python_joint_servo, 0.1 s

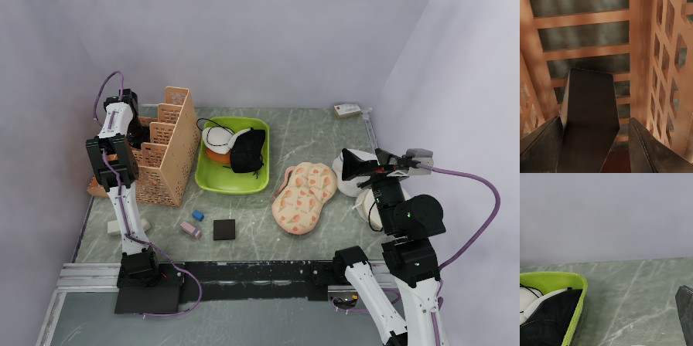R joints 14 23 55 -21 6 10, 191 -270 430, 97 13 20, 18 -96 -20, 90. L joints 11 137 122 -68 -5 -67, 474 384 57, 10 11 -99, 98 -19 7, 38. Camera -188 1 957, 52 -4 -85, -2 -100 4
right.servo_j([0.247, 0.399, 0.965, -0.373, 0.096, 0.182])
right.gripper.move(0.090)
left.servo_j([0.195, 2.397, 2.124, -1.186, -0.087, -1.168])
left.gripper.move(0.038)

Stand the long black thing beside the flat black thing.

left.servo_j([0.206, 2.427, 2.145, -1.189, -0.015, -1.083])
